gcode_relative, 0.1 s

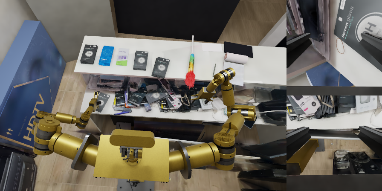R 431 -455 277, 4 1 -100, 0 -100 -1, 91. L 534 392 58, 77 1 -64, -64 0 -77, 91. Camera -142 -37 1464, 45 1 -89, 7 -100 2

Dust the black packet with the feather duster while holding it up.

T1 G91 G1 X0.6 Y0.8 Z5.2 A0.2 B-0.6 C0.0 S90.9
T2 G91 G1 X0.3 Y-0.9 Z-3.0
